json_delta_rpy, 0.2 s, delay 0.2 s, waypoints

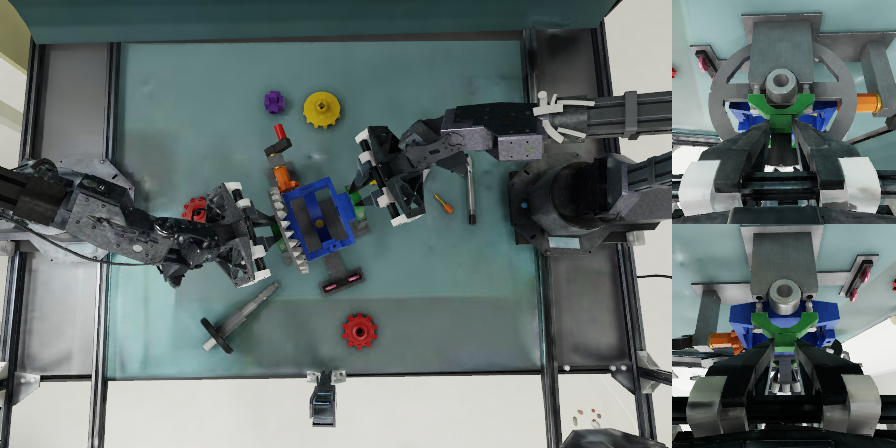R -8 -62 151, -21 53 -82, -94 -35 2, 19. L -63 82 142, 17 -55 -81, 94 33 -2, 19. Camera -161 -10 797, 16 -2 -99, -2 -100 2

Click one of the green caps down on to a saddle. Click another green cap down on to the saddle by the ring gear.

{"right": {"position": {"x": 2.0, "y": -4.7, "z": -8.7}, "rotation": {"roll": -1.1, "pitch": 0.2, "yaw": -0.8}, "grip": 0.12}, "left": {"position": {"x": 0.4, "y": 1.7, "z": -3.2}, "rotation": {"roll": 0.5, "pitch": 0.1, "yaw": 0.2}, "grip": 0.12}}
